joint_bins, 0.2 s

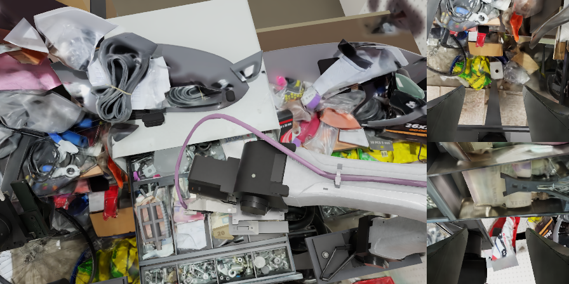R joints 65 87 69 -75 4 -14, 107 -127 1267, 4 -8 -100, 98 -19 5, 68. L joints 6 34 48 -59 5 2, 173 317 1331, 71 0 -71, 3 -100 3, 68. Camera 1 -9 1916, 37 -4 -93, -19 -98 -4

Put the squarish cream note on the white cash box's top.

128 128 128 127 128 128 200 126 129 128 128 126 126 201
